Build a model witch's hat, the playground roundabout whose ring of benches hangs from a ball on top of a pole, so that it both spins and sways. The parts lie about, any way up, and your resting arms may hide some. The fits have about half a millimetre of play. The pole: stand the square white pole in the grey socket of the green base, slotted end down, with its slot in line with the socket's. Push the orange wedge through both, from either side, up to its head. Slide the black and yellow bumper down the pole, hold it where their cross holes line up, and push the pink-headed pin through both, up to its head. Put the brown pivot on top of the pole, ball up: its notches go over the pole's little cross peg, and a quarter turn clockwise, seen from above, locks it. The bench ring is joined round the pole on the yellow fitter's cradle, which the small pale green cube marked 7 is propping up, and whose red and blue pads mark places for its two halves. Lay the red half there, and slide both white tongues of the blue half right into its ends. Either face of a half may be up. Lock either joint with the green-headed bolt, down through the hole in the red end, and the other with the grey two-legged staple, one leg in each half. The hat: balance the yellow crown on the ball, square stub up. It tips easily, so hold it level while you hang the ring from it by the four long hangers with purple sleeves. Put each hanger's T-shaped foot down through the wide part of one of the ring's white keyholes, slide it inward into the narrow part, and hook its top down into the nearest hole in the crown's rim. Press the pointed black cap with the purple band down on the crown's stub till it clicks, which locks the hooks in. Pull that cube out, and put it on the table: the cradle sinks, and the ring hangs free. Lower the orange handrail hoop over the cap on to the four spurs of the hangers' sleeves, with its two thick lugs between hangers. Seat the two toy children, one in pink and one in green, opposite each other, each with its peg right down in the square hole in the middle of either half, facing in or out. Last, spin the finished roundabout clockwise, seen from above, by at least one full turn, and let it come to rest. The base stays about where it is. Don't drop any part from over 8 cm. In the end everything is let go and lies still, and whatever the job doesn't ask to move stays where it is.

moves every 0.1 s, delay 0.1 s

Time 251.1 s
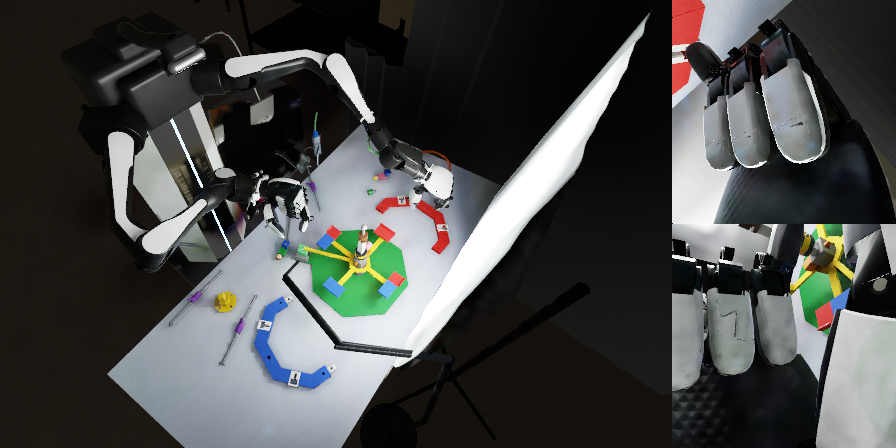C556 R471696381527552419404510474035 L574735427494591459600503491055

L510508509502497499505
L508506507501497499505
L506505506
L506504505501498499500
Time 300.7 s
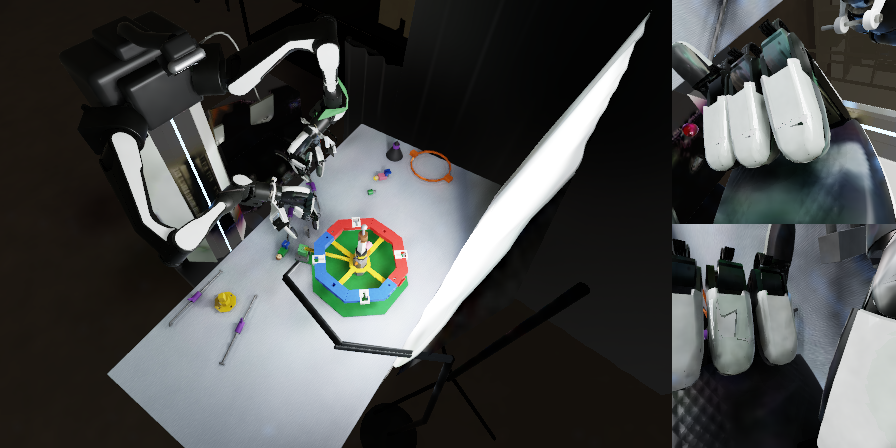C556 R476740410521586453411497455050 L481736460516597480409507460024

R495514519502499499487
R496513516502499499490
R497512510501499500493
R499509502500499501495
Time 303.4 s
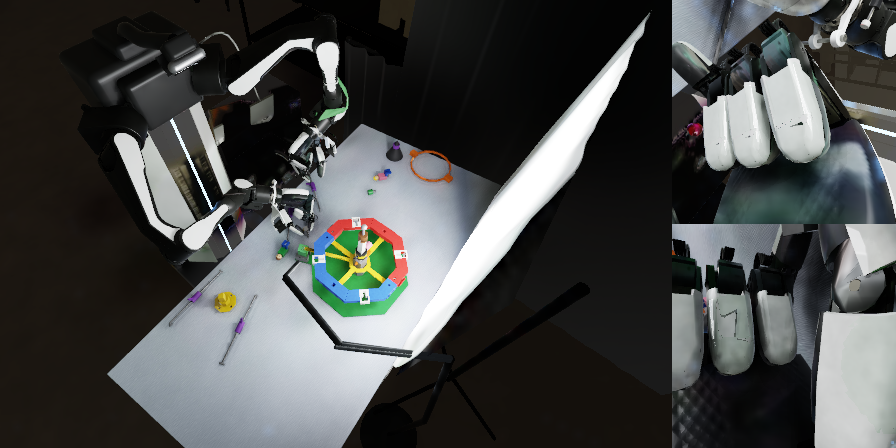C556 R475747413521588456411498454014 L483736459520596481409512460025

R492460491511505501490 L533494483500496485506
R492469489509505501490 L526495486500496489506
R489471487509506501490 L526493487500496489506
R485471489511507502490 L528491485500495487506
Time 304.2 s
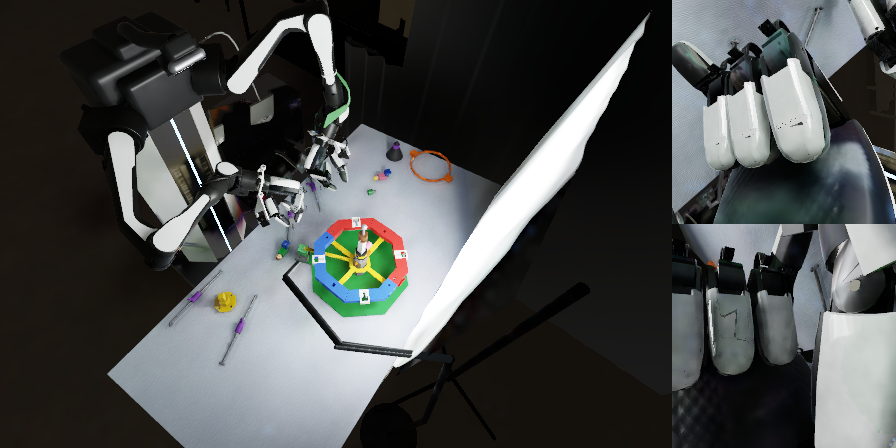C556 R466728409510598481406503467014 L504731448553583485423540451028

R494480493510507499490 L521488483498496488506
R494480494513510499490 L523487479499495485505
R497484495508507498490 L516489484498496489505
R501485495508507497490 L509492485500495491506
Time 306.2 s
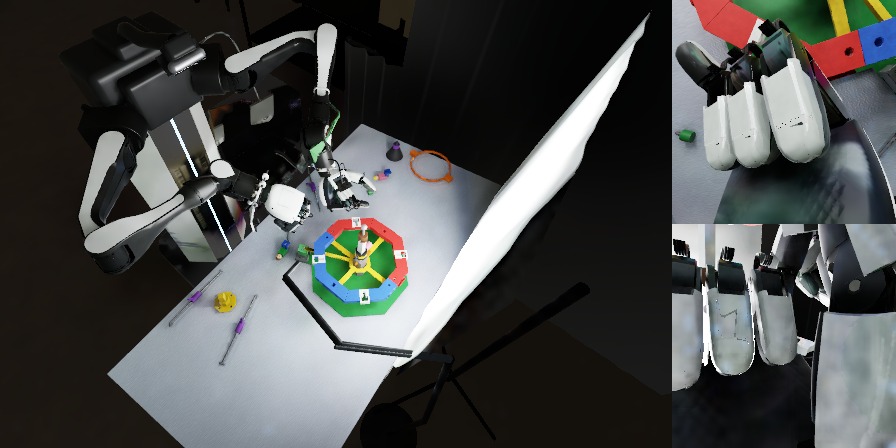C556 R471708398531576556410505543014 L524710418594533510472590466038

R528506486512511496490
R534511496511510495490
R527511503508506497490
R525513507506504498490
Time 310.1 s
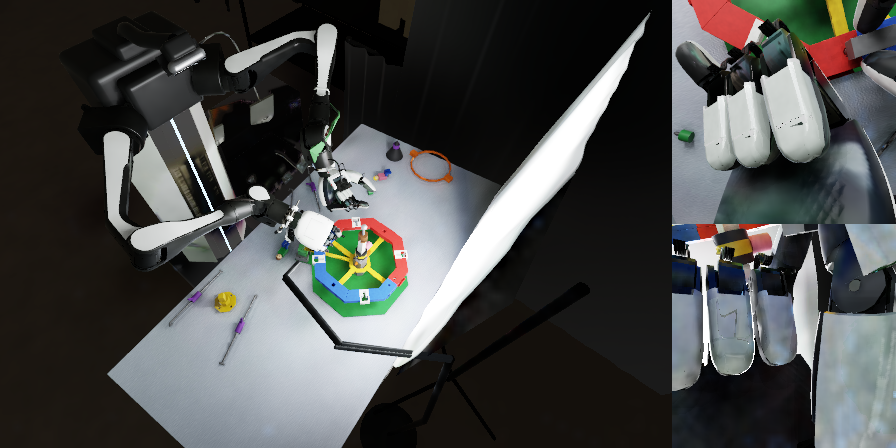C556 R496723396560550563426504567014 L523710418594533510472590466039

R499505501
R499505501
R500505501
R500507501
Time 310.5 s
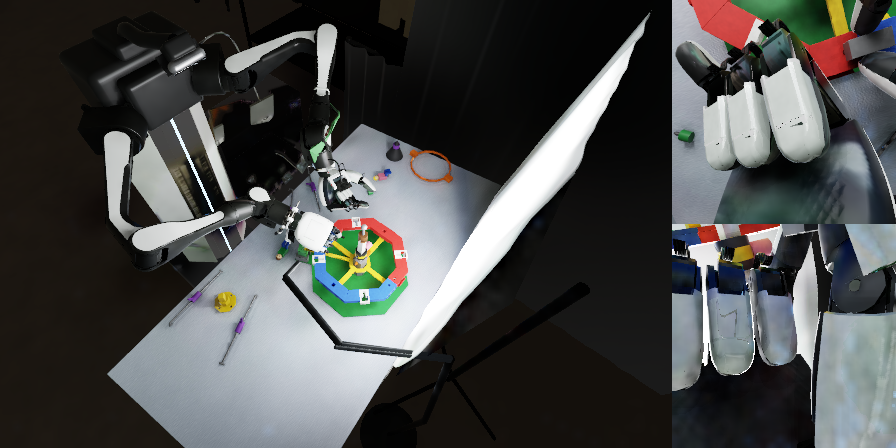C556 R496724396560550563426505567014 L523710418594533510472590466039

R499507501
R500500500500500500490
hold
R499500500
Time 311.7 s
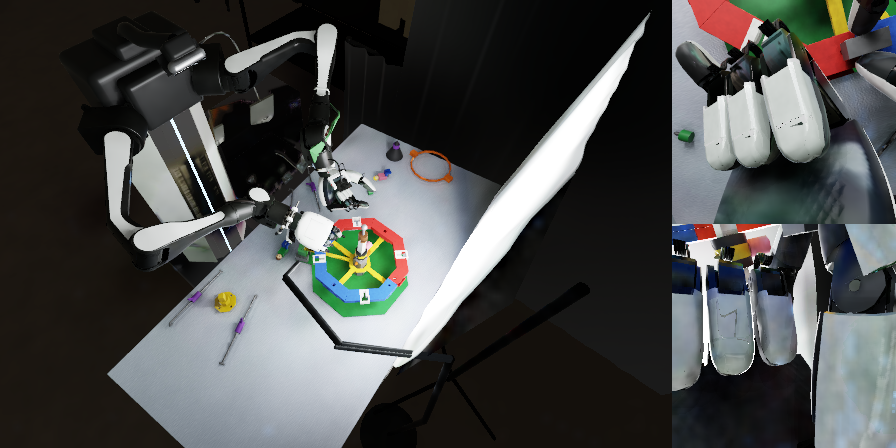C556 R496724397561549563426506567014 L523710418594533510472590466039

hold
R500501500500500500521 L502494509495497502507
R500501500500500500521 L504487518491493504507
R500501500500500500516 L510489529488489506510
R499501501500500500510 L515494535487487507508
R499487500500500500508 L522504535486486507509
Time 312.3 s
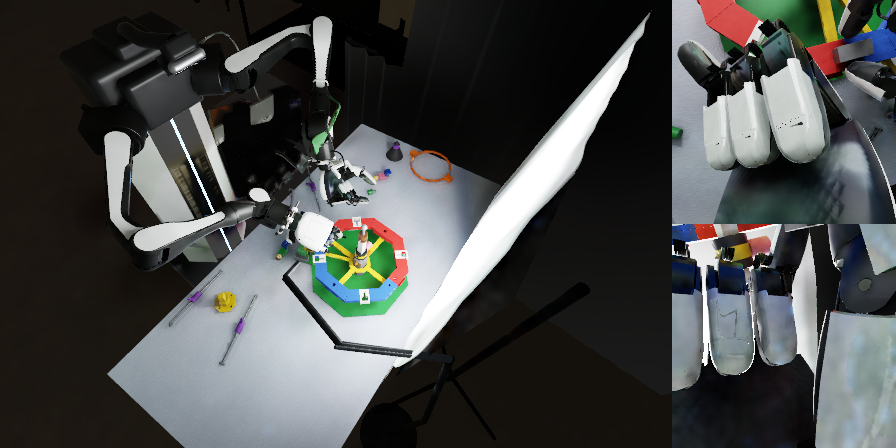C556 R496724397561549563426507567023 L524707422590542512468582453043

R499472499500500500506 L527511533487485506508
R502473499500500498505 L521508522492490503506
R503468491496500497505 L515506515492493502507
R499466485492499499500 L512508513489492503506
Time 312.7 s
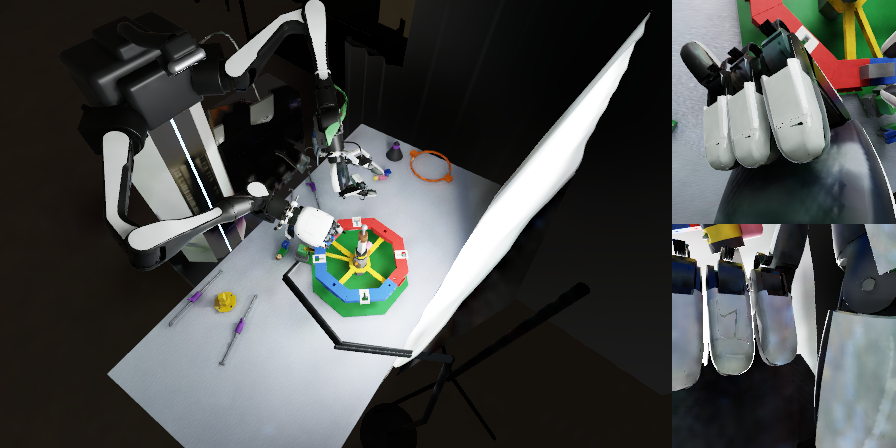C556 R496718397559550563425506566025 L531711432583552518470571436046

R499469486494500499500 L510508512490493503506
R501465484493500497500 L509504512491494502506
R498463482491499498500 L508502513489492503506
R498464483491499498500 L507501512490493503505
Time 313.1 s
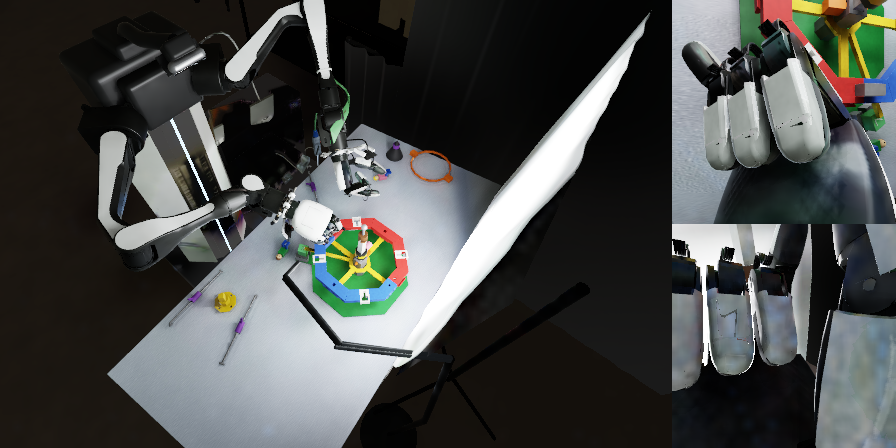C556 R495708392557558558423512563026 L533714435578560518472559424049

R500475489496500498500 L508499517489491503506
R501488495 L509499521488488504506
R500497498 L505506518486488506508
L501513511485489506507
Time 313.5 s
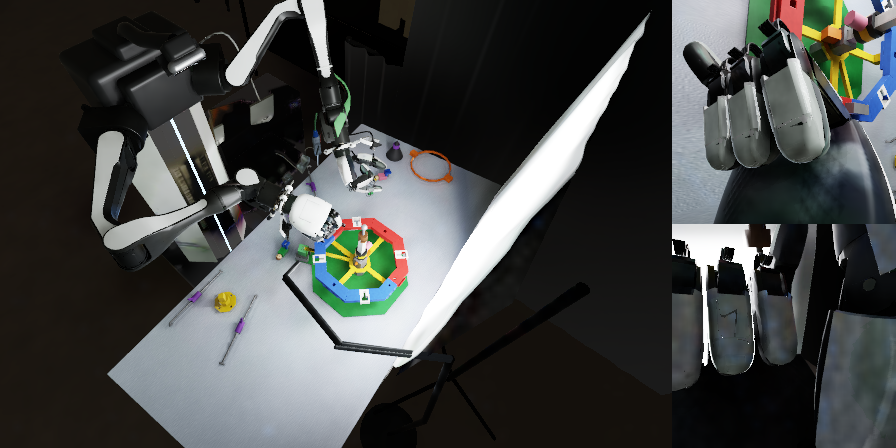C556 R495700389558560555423517562026 L536715441571569518481543412051

L492520507485490505508
R500499498 L483527504484491506507
L479529508485490505506
L480526512488490504505
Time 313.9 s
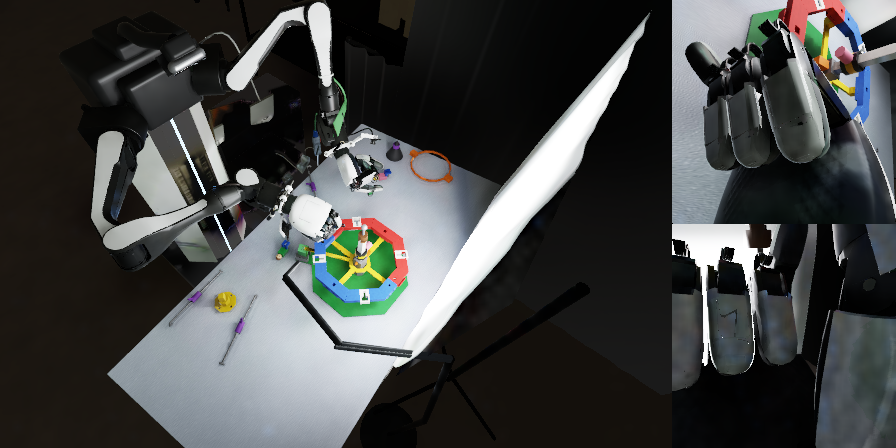C556 R495700389558560555423517562026 L535721445564576513493522403054

L484520511491492503505
L488514511494493501505
L491510513496494500505
L492508512497495500500
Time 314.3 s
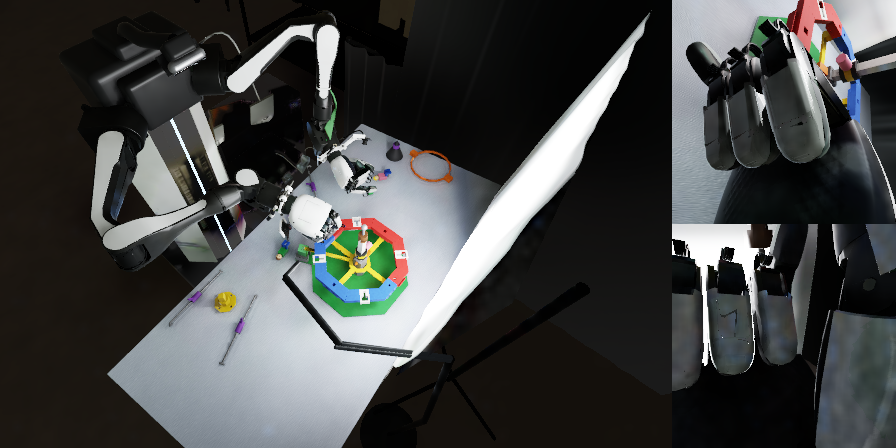C556 R495700388558560555424517562026 L530727450561578511504511401055

L494506510498495500500
L495505508498496500500
L495504507498497500500
L496504507499497500500
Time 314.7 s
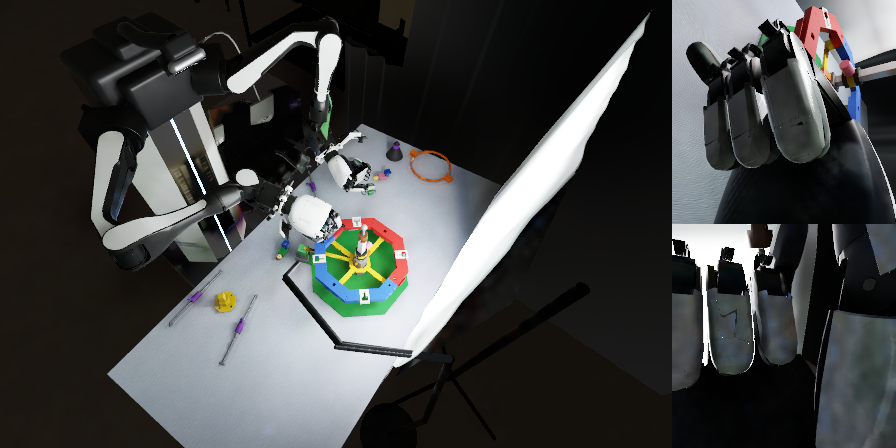C556 R495700388558560555423517562026 L529729454561578513510508401055

L496504507499497500500
L496504507499497500500
L497503504
L498502502
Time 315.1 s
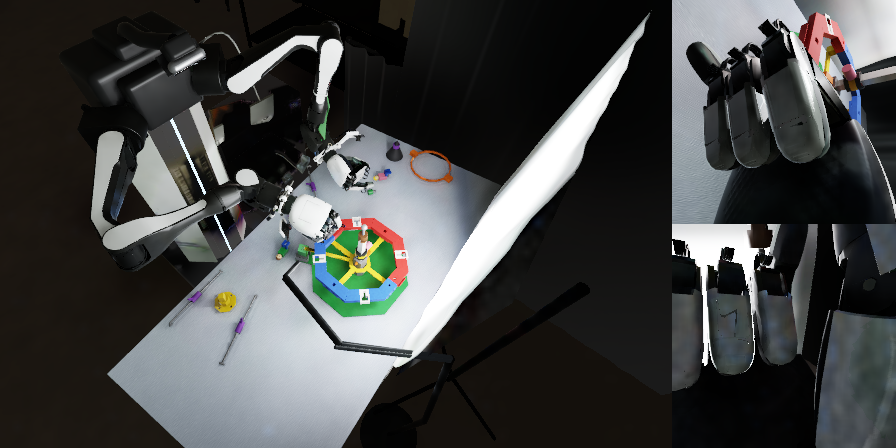C556 R495700388558560555423517562026 L528730456561578514514506401055

hold
hold
L504513496498497499486
L508525493497494497486
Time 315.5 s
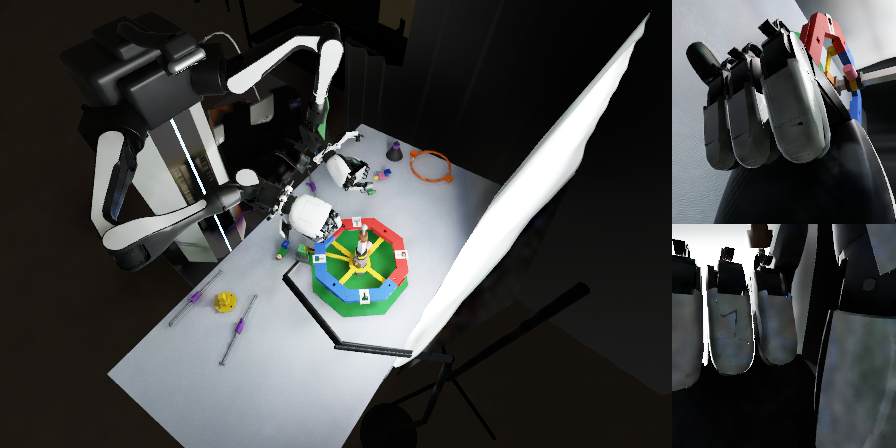C556 R495700388558560555423517562026 L528730456561578514515506401055

L505522493497496498492
L501522493497497500486
L502522493497496499488
L504521494497496498492
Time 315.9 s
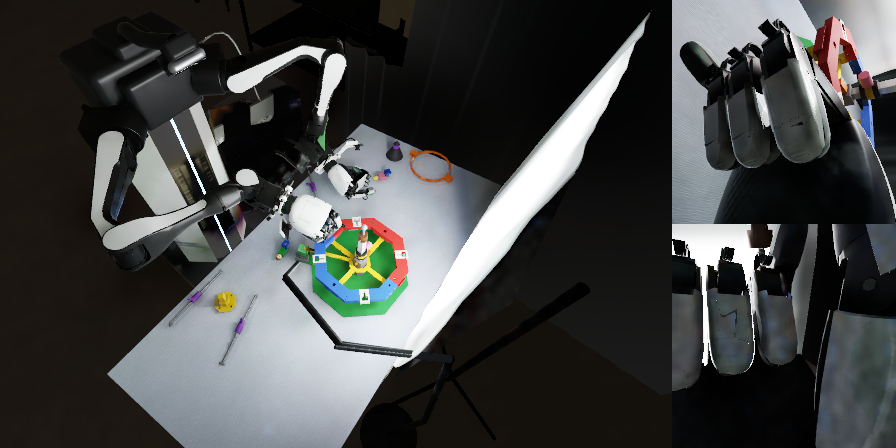C556 R495700388558560555423517562026 L530738454562577516521503402041

L501518495498497499500
L499515497
L500512499
L500510500
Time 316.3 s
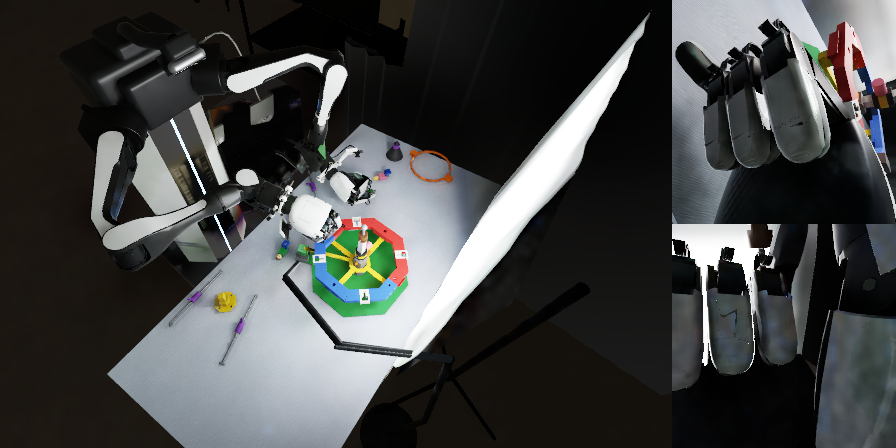C556 R495700388558560555423517562026 L530744453563576516525500403037

L500508500
L500508500
L500508500
L500508500
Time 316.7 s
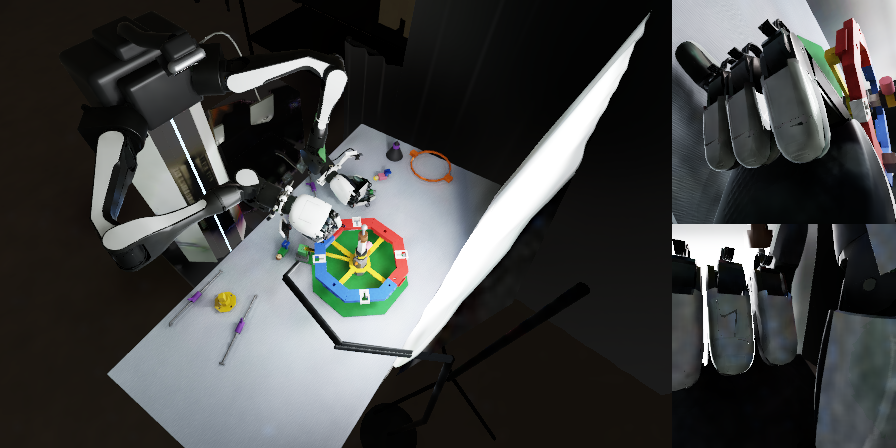C556 R495700388558560555423517562026 L530747452563576516525500403037

L500505501
L500503501
L501502501500501501465
L501502501500501501465
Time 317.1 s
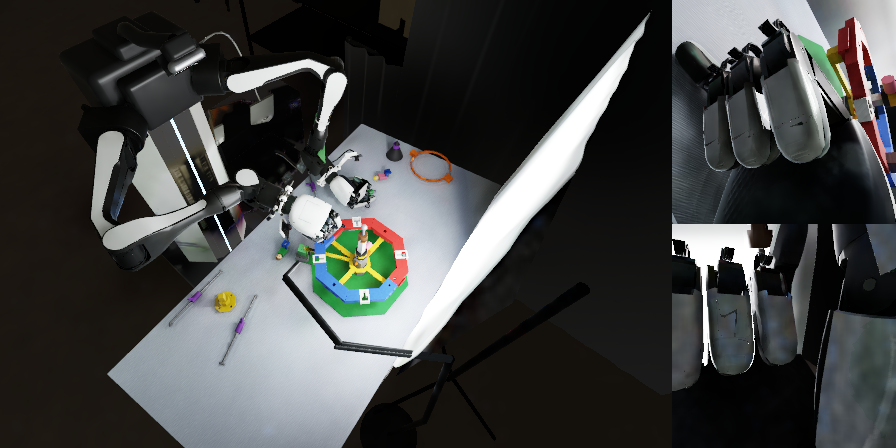C556 R495700388558560555423517562026 L530748453563576516525499403030

L501501500501501500480
L501500500501500500488
L500500500500500500488
L500500500500500500488
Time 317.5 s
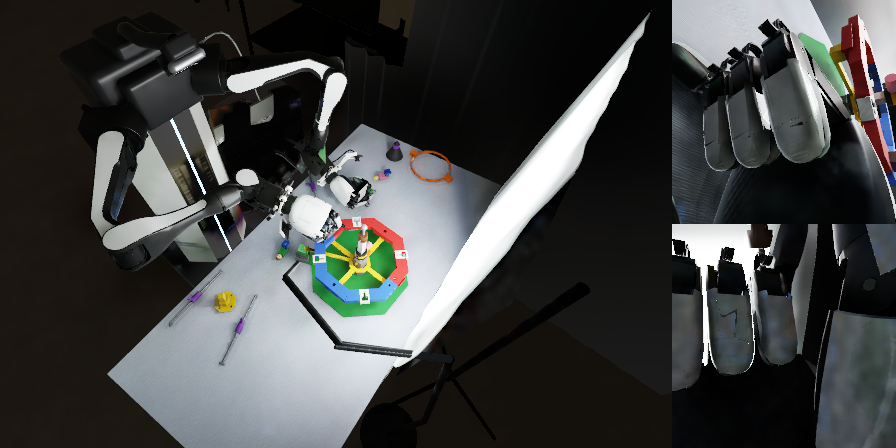C556 R495700388558560555423517562026 L530749453563576516524500403015

hold
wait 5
R502494489497500504515 L504488497499499501490
R504488477494500508515 L507475495
R512481471493501507522 L518477486496498505490
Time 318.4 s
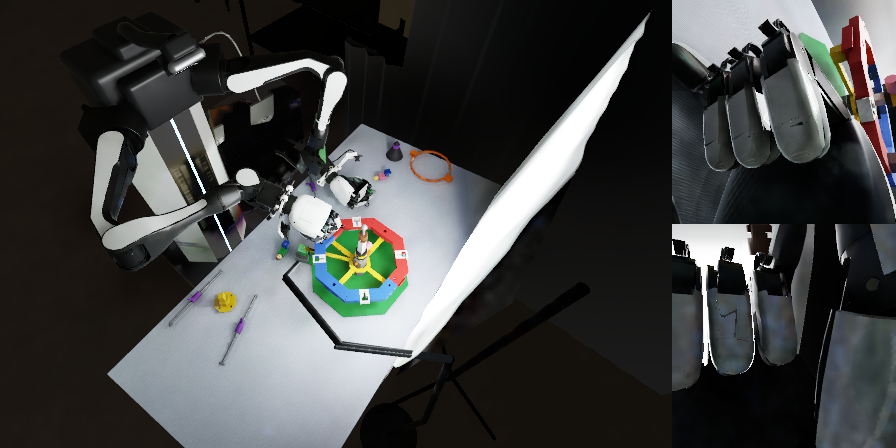C556 R493701387553565555421514560030 L530748452561577516525501403015

R517478470492501505518 L529483480493497506490
R517481475493500506513 L534488479493497505490
R519486478493500506515 L535487479493496506490
R523489478491501505513 L534487478492495507490
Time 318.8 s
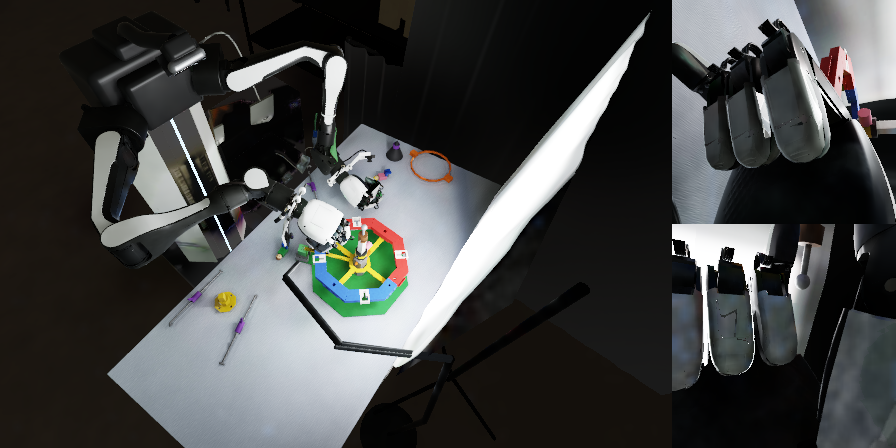C556 R497696375545577545420512558045 L538744444551585511529495404015

R522492479491501505510 L531486480492495506490
R520494482491500506512 L531485479491495506490
R520495482490499507510 L530485477490495508490
R517495487492500506508 L526486482492496505490
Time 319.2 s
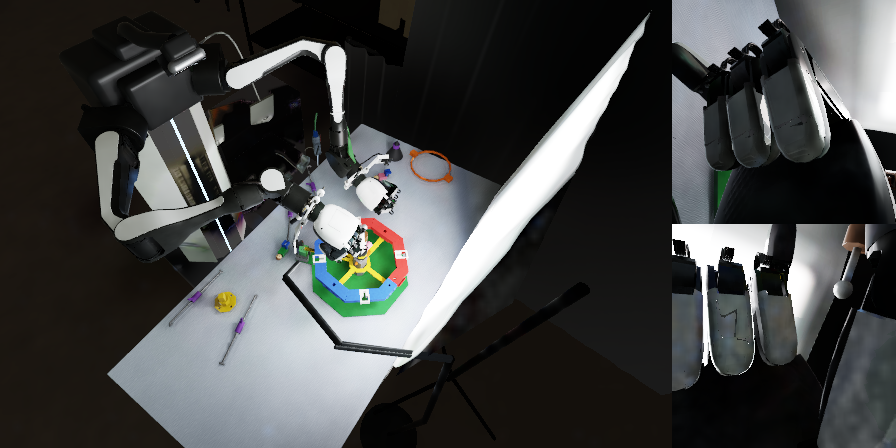C556 R504693365537587533419513556054 L548741435539592504536489408015

R514494489492499506511 L523487478490496505490
R512494487491497508510 L520491472488497508490
R510495491493498506508 L516492475490498506490
R509494490493499505510 L516493475491498505490
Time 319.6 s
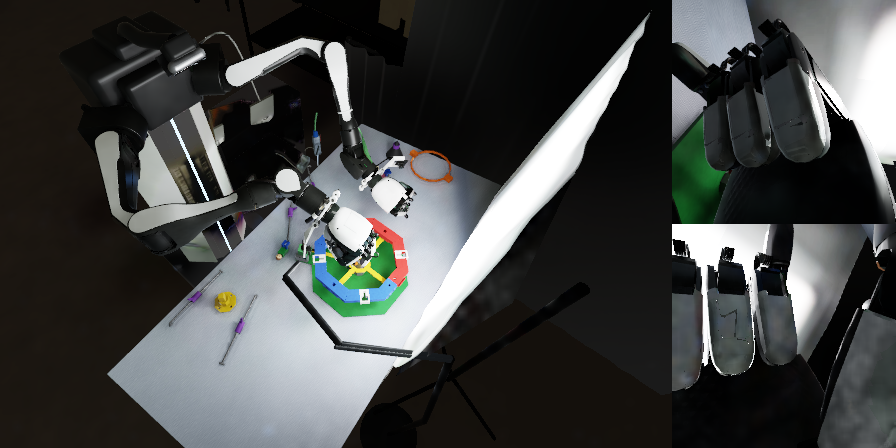C556 R508692359526594523416511553060 L557736427529595492543480412015

R507495489490498507509 L514495469488498507490
R506496492492498506508 L512496471490499505490
R508500491491499506511 L513495471491500506490
R510504487489499507510 L513496467489500510490
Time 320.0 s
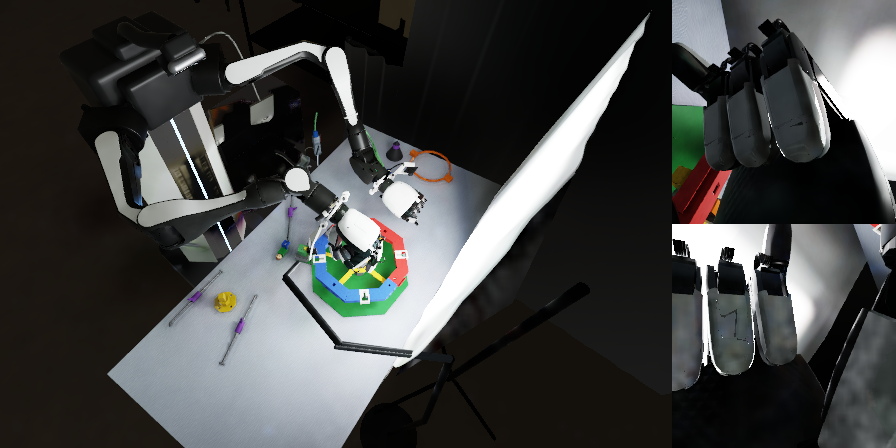C556 R510691354517598511413510549065 L561735416519596479548472416015

R508505491491499506508 L512496474492500507490
R511511490490500505513 L512487478495499508490
R516515485487500506512 L511479476494499513490
R513513490490499505510 L510480482495499509490
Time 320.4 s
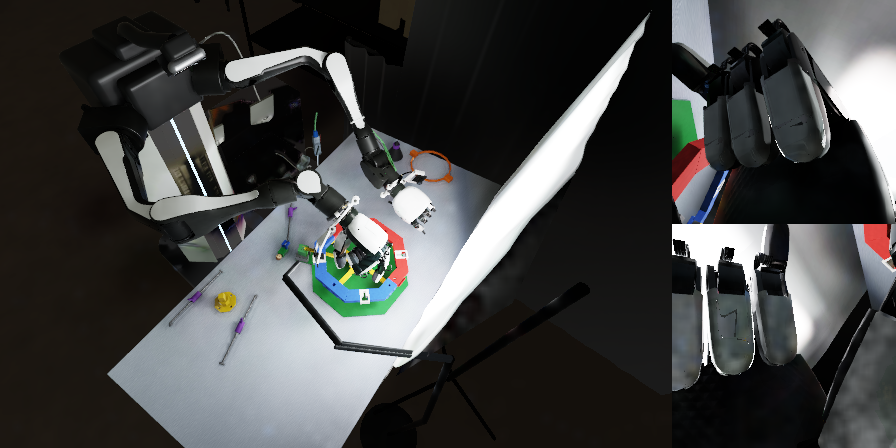C556 R513692348509599496412510547073 L563732406503595469553472420015

R512516493492500504519 L511475490497498506490
R514517490490499503517 L507470490497498509490
R516519488488499503513 L508462486495498509490
R509515495494500503508 L503468481495497508490
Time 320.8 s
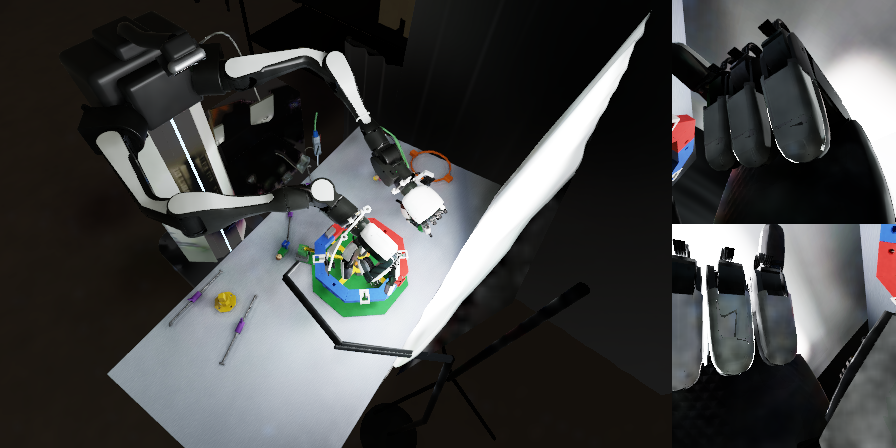C556 R518697342505598482412513545086 L564723398490593464557476422015

R503509501498500502506 L497477477496497509490
R501503503500500501505 L487483469494499512490
R502500502 L488488474496500508490
L485494471496501508490
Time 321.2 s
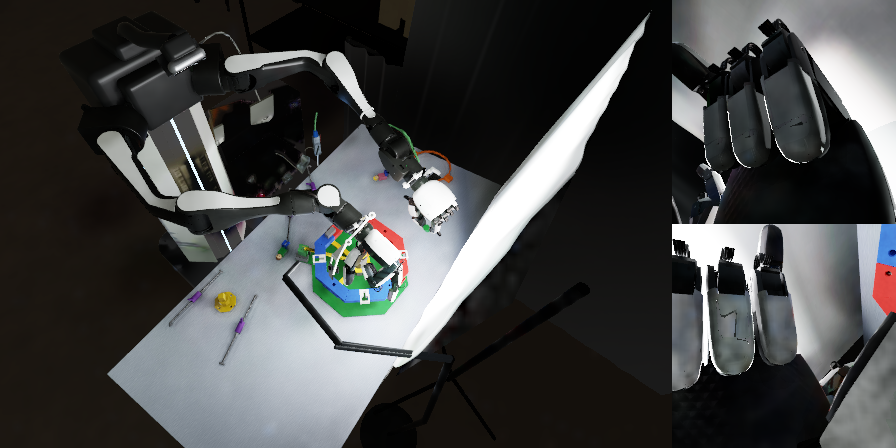C556 R519700341502598478411512545090 L564714392480589458564479426015

L483497469496499510490
L483496466495499511490
L480499465496499511490
L477502464496499512490
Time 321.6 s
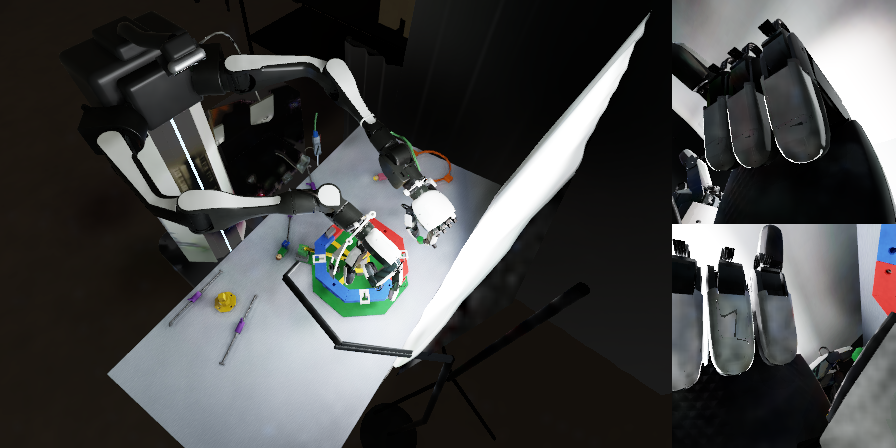C556 R520700342502598478411512544090 L557712381468582452568485428015

L477504466497499511490
L476504467498499511490
L478504471498499509490
L481503475498499508490
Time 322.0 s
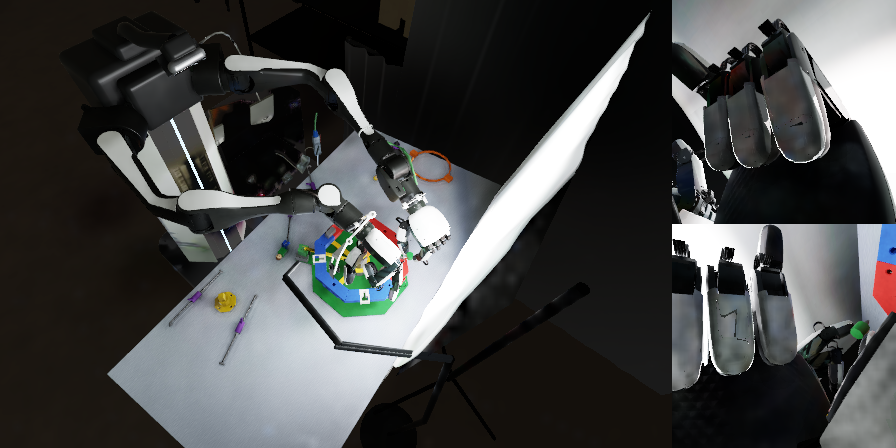C556 R520700342502598478411512544090 L548714369456573448572494431015

L485503480499500506490
L490501486499500504490
L493503490499500503490
L495506492
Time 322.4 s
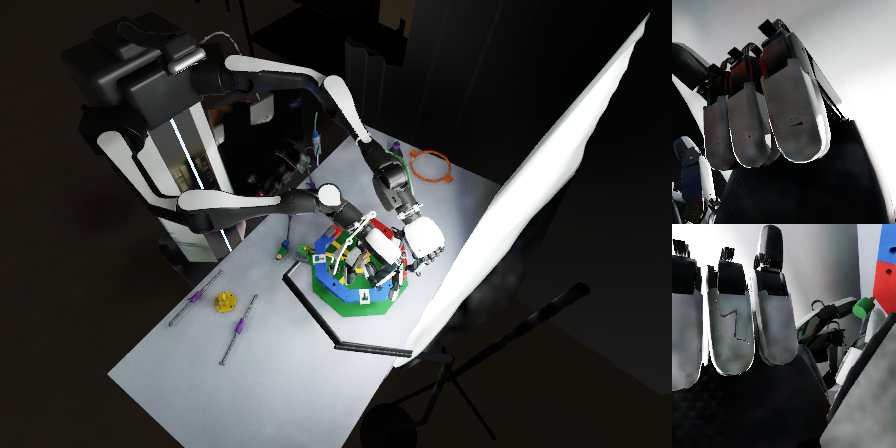C556 R520700342502598478411512544090 L543715363450569447573500431015

L496507494499500502490
L495508495
L496506495499499502490
L497506495
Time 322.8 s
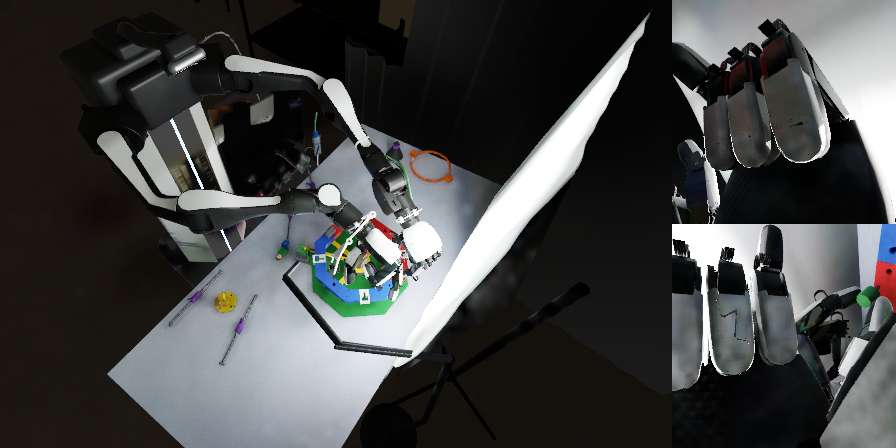C556 R520700342502598478411512544090 L541717361448566446573501432015

L497506495
L497505496500500500490
L498503497
L500501498
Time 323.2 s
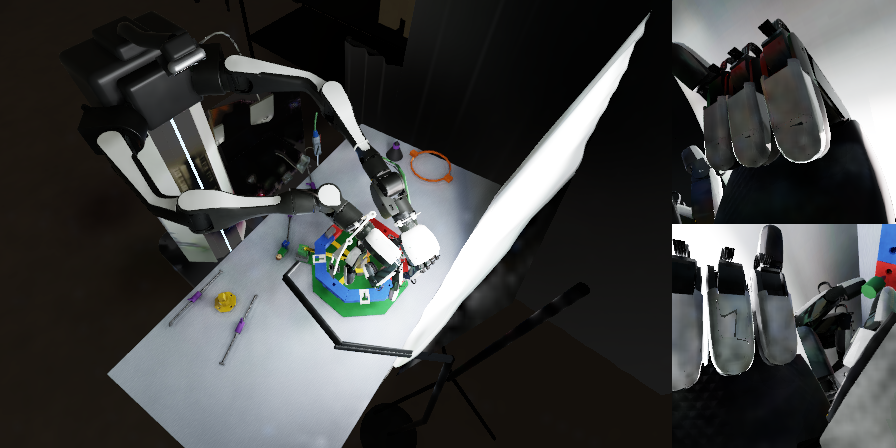C556 R520700342502598478411512544090 L540719360448566446573502432015

hold
hold
hold
hold
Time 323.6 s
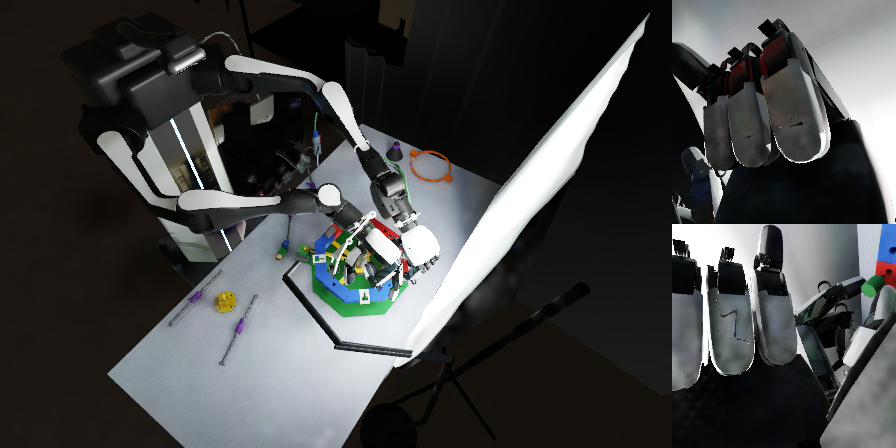C556 R520700342502598478411512544090 L540719360448566446574502432015

L499499500
L499499501499501499490
L500501501
L499503500
L500504500
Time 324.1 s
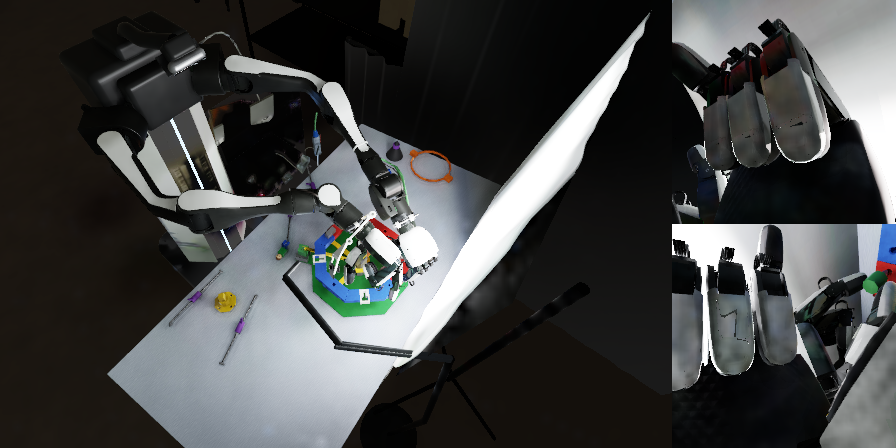C556 R520700342502598478411512544090 L539720359448566446573501431015

L500504500
L501504500
L501504501
L501504500
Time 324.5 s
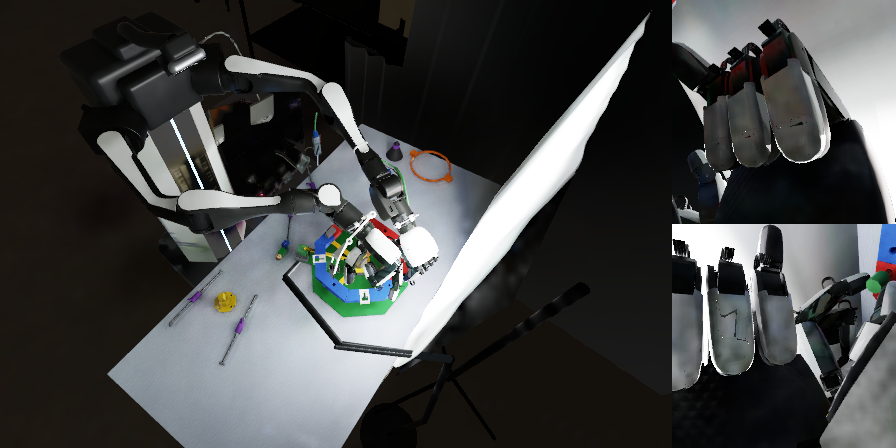C556 R520700342502598478411512544090 L540721360448566446573501431015

L500504500
L500504499
L500505500
L499505499
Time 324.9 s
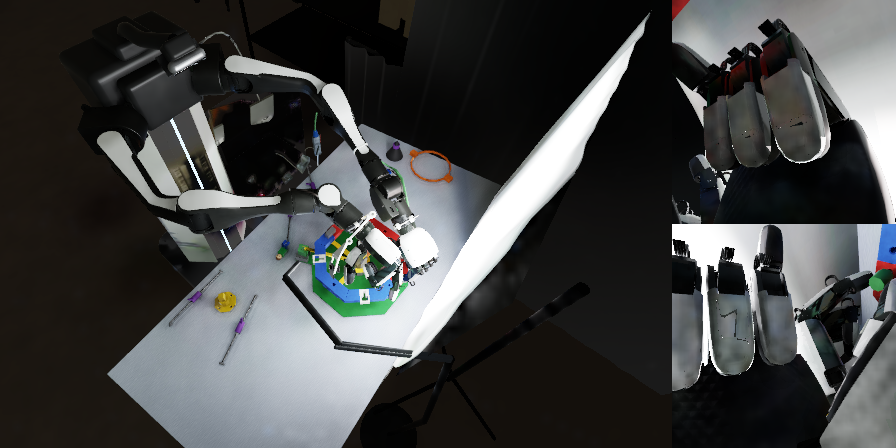C556 R520700342502598478411512544090 L540723360448566446573501432015

L500504500
L500505500
L500505500
L499505499
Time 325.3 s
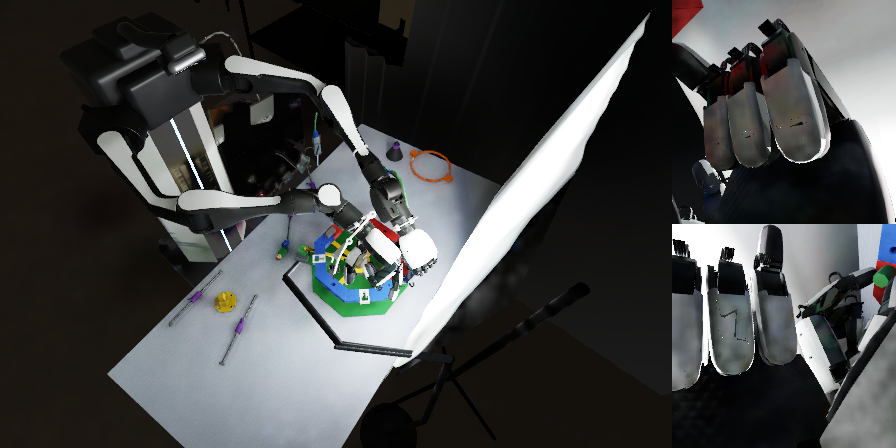C556 R520700342502598478411512544090 L540724360448566445573501432015

L499506499
L500500500500500500490
hold
hold
